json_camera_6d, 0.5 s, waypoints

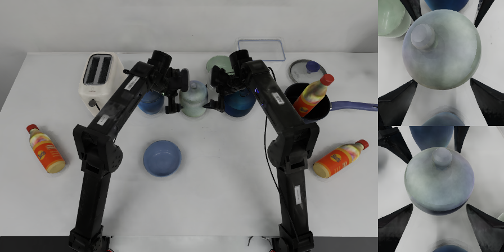R 69 -115 807, -65 22 73, 13 -91 39, 88. L -33 -116 811, 45 16 88, 2 98 -19, 88. Camera 758, -1 -44 -90
{"right": {"position": [0.069, -0.115, 0.807], "rotation": [-0.749, -0.346, -0.565, 0.128, -0.912, 0.390], "gripper": 0.088}, "left": {"position": [-0.033, -0.116, 0.811], "rotation": [0.893, -0.102, -0.439, 0.020, 0.982, -0.187], "gripper": 0.088}}

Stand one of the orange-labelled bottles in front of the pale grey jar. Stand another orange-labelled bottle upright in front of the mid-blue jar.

{"right": {"position": [0.088, -0.120, 0.790], "rotation": [-0.742, -0.389, -0.546, 0.201, -0.906, 0.373], "gripper": 0.088}, "left": {"position": [-0.055, -0.126, 0.780], "rotation": [0.897, -0.184, -0.403, 0.114, 0.975, -0.192], "gripper": 0.088}}
